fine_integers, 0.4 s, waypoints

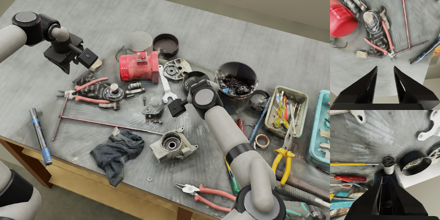R 570 -124 70, 36 -14 -92, 71 68 17, 18. L 505 304 137, -1 0 -100, -98 18 1, 41. Camera 4 -191 947, 48 18 -86, 35 -94 0
56995,-12386,6992,11166,25037,223,1830,50526,30379,13665,20103,-24075,-54,4073

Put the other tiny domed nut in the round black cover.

55072,-15396,5323,10874,25563,-509,1904,50518,30391,13652,20102,-24073,-47,4228
